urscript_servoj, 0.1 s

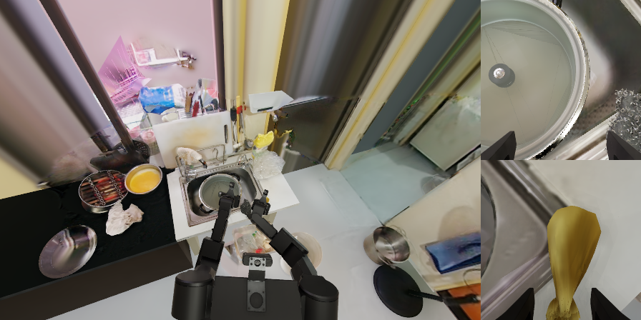R joints -38 3 54 -73 -18 -68 68, 535 -74 34, 54 -20 -82, -34 -94 0, 40. L joints 25 0 -12 91 4 4 -77, 536 118 103, 61 -11 -78, -16 -99 2, 64. Camera -76 65 1231, 63 1 -78, 5 -100 3
servoj([-0.6557, 0.0515, 0.9339, -1.2704, -0.3174, -1.1938, 1.1904]) # right
rq_move(154) # right
servoj([0.4362, 0.0065, -0.2129, 1.5922, 0.0764, 0.0676, -1.3460]) # left
rq_move(92) # left

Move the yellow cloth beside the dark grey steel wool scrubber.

servoj([-0.6476, 0.0480, 0.9264, -1.2690, -0.3238, -1.1933, 1.1603]) # right
rq_move(164) # right
servoj([0.4470, -0.0127, -0.2350, 1.5859, 0.0828, 0.0743, -1.3433]) # left
rq_move(88) # left
